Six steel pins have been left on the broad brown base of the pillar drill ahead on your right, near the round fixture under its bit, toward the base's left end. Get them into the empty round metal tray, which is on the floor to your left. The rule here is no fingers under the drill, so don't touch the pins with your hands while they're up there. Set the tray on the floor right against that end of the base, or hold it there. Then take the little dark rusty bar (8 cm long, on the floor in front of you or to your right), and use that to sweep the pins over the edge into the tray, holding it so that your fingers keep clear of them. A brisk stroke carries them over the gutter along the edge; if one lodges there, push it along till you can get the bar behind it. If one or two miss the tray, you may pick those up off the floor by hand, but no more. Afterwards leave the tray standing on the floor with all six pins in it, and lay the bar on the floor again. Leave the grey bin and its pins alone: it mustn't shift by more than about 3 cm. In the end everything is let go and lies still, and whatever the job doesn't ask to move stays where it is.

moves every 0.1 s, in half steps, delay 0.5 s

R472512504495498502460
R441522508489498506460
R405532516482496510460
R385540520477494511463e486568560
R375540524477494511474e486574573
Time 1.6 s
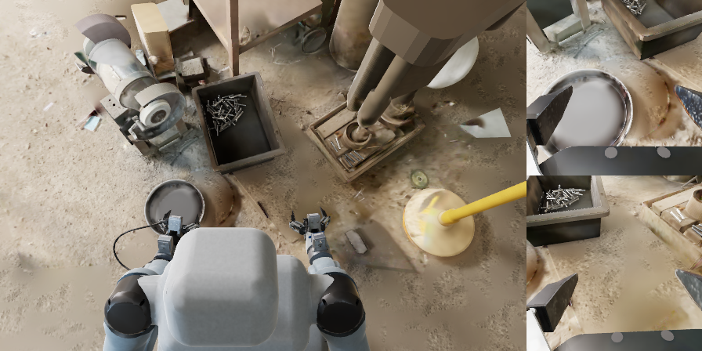C573 R545826321491559580599497514102e569751178 L432827318508560580599502489102e411748174

R373540523479492512486
R371540522478492514500
R375542522477494511500e521566617
R377542523477494511500e570562658
R381548520477488507500
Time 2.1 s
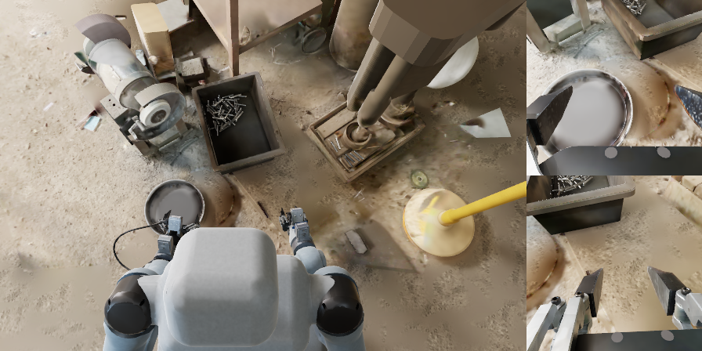C573 R523835323484571568598506517039e566762189 L432827318508560580599502489102e411748174

R375544522477488507500
R375544522479492508500e476538639
R379544524479492508500
R380548522476492509500
R384546522476492509500e438512610
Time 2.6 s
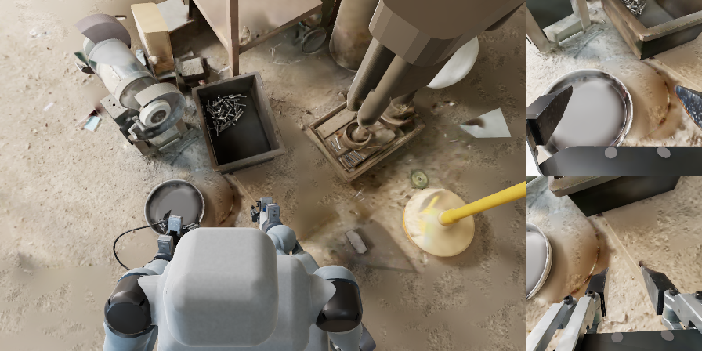C573 R489848327471583548596523518037e564778218 L432827318508560580599502489102e411748174

R391548522479494508500e437504608
R412540519482496505500
R428534513485496504500
R456522509489496504500e480492557
R474514504495498502500e503490552
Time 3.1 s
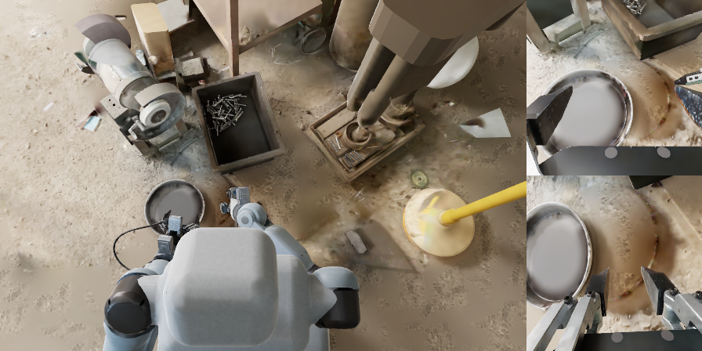C573 R458858331460587528592536518037e555784246 L432827318508560580599502489102e411748174

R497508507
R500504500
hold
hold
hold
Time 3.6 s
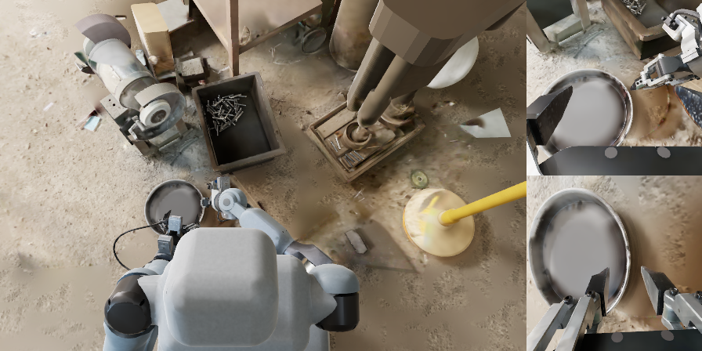C573 R445864334456588518590541516037e546784260 L432827318508560580599502489102e411748174

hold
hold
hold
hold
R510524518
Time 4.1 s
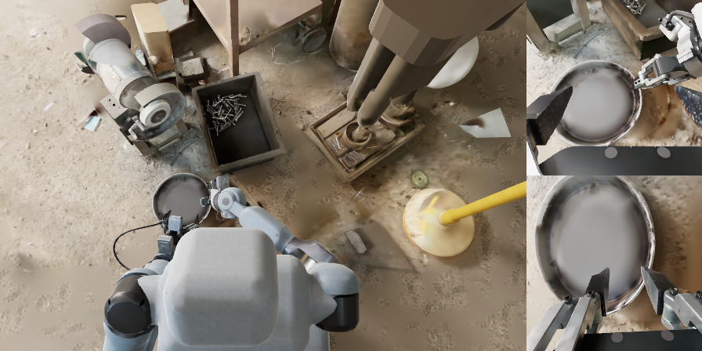C573 R445864333456588518590541516036e547784263 L432827318508560580599502489102e411748174

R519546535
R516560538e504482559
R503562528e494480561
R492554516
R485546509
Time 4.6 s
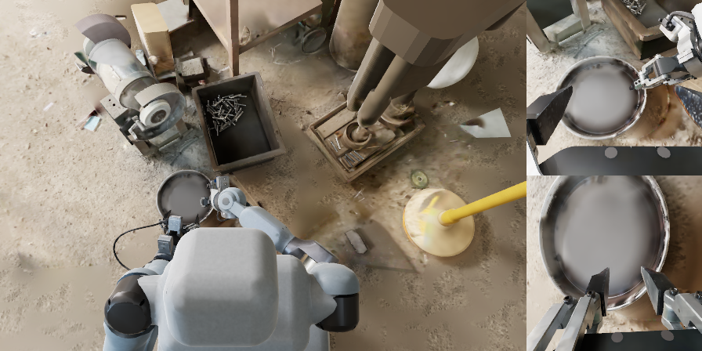C573 R445865334456588518589542517036e547783265 L432827318508560580599502489102e411748174

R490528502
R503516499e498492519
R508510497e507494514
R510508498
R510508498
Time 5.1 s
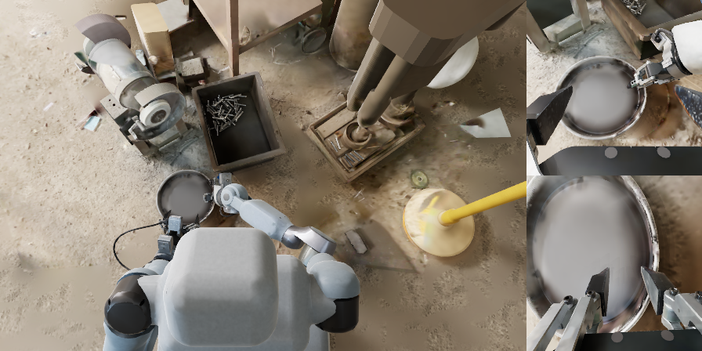C573 R443878341456588519589542516036e546780274 L432827318508560580599502489102e411748174

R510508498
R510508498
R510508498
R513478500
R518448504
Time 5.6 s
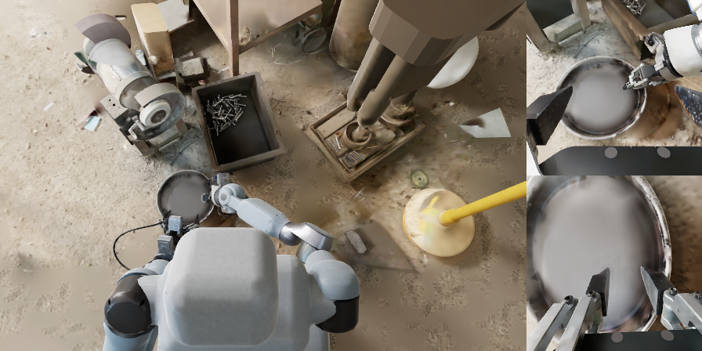C573 R443878341455588518589542517035e545779276 L432827318508560580599502489102e411748174

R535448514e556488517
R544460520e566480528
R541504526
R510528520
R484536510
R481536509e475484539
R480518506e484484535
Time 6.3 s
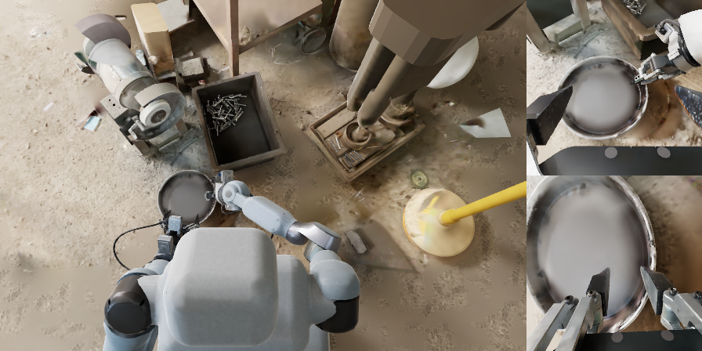C573 R453873344457589518590540516035e551778278 L432827318508560580599502489102e411748174

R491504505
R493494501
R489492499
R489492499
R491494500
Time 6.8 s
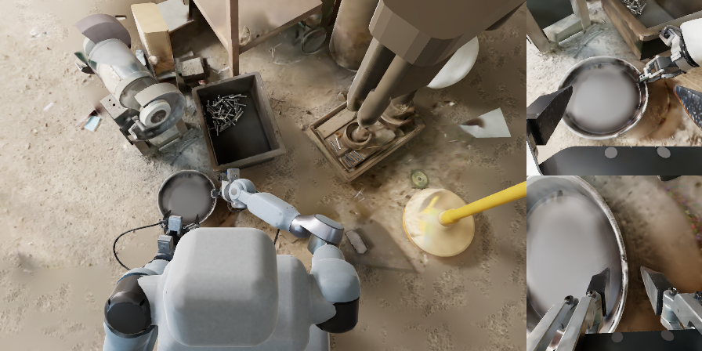C573 R453880346457589518590540516035e552776283 L432827318508560580599502489102e411748174

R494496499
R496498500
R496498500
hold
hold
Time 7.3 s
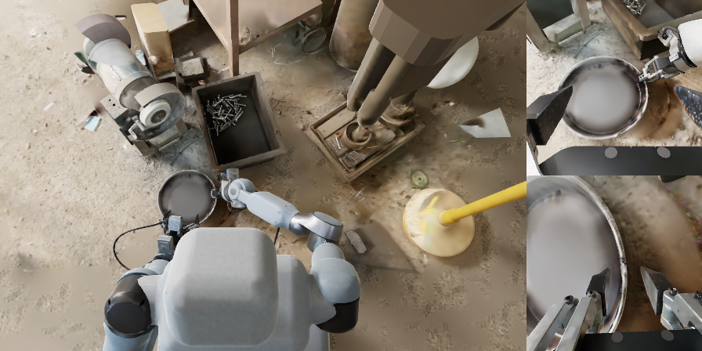C573 R452880346457588518590540516035e552775285 L432827318508560580599502489102e411748174

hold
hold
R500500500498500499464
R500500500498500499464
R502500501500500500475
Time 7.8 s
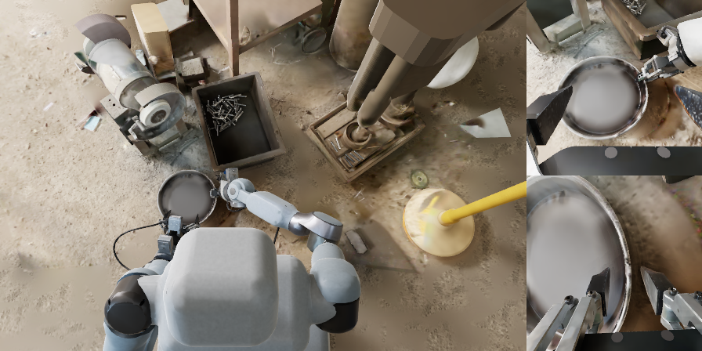C573 R452879346457588518590541516035e552775285 L432827318508560580599502489102e411748174

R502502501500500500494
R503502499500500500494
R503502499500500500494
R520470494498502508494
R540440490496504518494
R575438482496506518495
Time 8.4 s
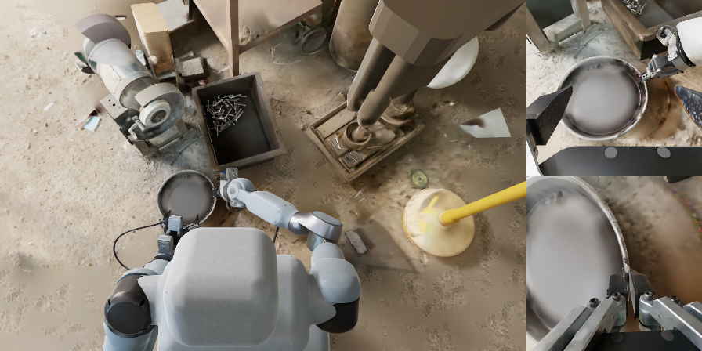C573 R451879346456588518590541516006e553775284 L432827318508560580599502489102e411748174

R585444473499508517495e622476464
R598466459499508511495e619470456
R609482454500508504495
R612492448498510504495
R614490453500510504495
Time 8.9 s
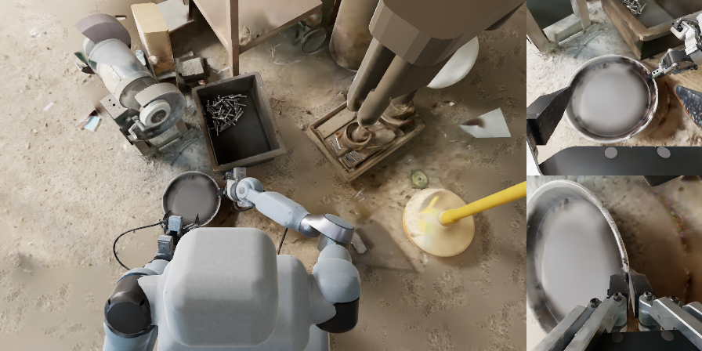C573 R464871344450585518587549512005e568772279 L432827318508560580599502489102e411748174

R615490456501510503495
R618492455499510502495
R618494455499510502495
R619494458501512503495
R619494456501512503495e560442437
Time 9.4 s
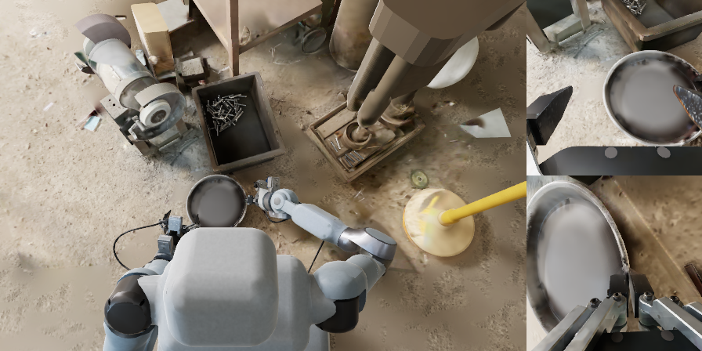C573 R491869335449583522586551505005e592765268 L432827318508560580599502489102e411748174

R619496456499512502495e552442440
R623496462499512502495
R625498467499512502495
R630502485500514500495
R633508502500516500495
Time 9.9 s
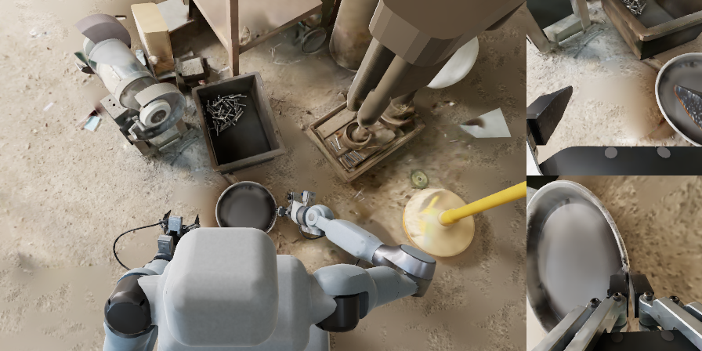C573 R523868324452583527586551497005e611750255 L432827318508560580599502489102e411748174

R621510543500518500495
R613516574501520498495e492514498
R586514610502520501495e479542512
R568514626504520502495
R552512616504516502495
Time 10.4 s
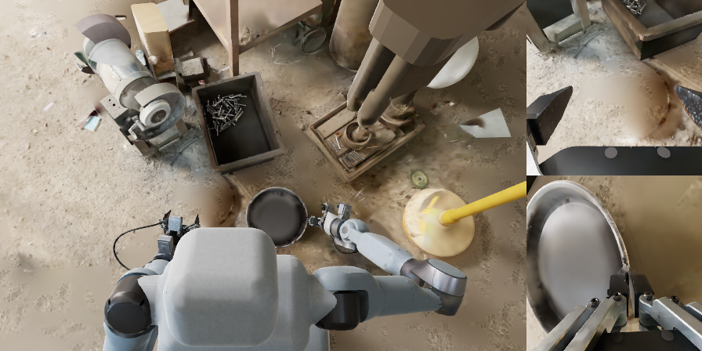C573 R558869319455583532585552486005e619739247 L432827318508560580599502489102e411748174

R547508603504514502495
R536510576502508501495
R527508556
R523508546
R523510541
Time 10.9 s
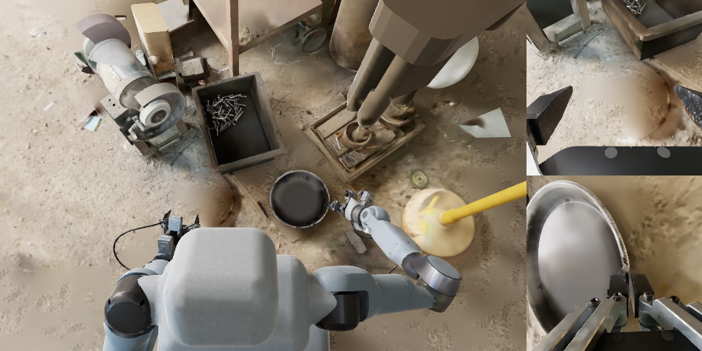C573 R575874340460583538582551475005e617744250 L432827318508560580599502489102e411748174

R516514532
R511516525
R503510512
R501504507e499496511
Re504492506
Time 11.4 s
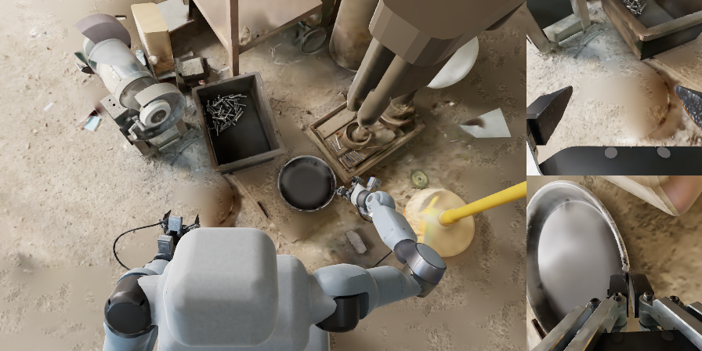C573 R583878353461583539581551472005e611750258 L432827318508560580599502489102e411748174

hold
hold
hold
R502500501500502500523
R502500501500502500523
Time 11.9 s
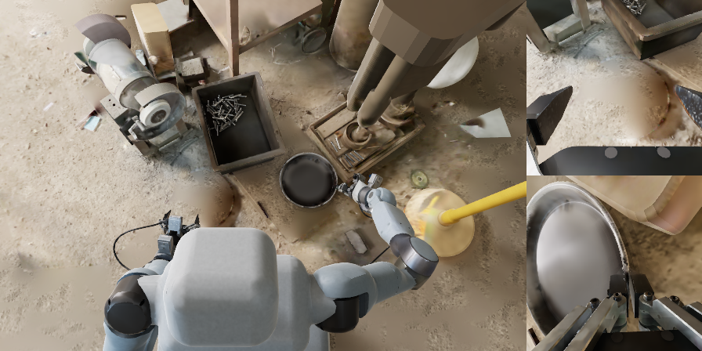C573 R584879356461583540581552472005e609752262 L432827318508560580599502489102e411748174

R501500498500500500519
R501500498500500500506
hold
hold
hold
R510470483
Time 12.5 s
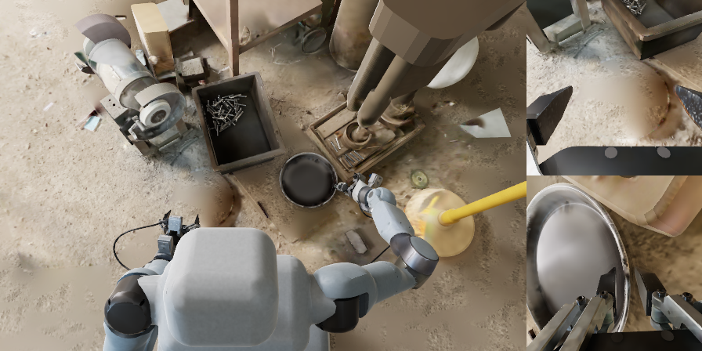C573 R584879356461583540581552472026e610750261 L432827318508560580599502489102e411748174

R521440468
R475438458509486491500
R412450453517474482500
R352466443519464482500
R349472441517464482500
R350480444517464482500
R349484446520464481500
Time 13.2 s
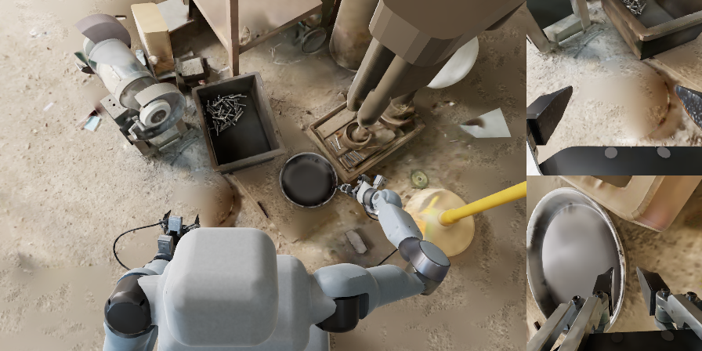C573 R588871352464584542584549475027e615746257 L432827318508560580599502489102e411748174

R350496444520466481500
R348502443519466482500e469554486
R354512444517466482500e458566487
R360520446517468482500
R370522451517470482500
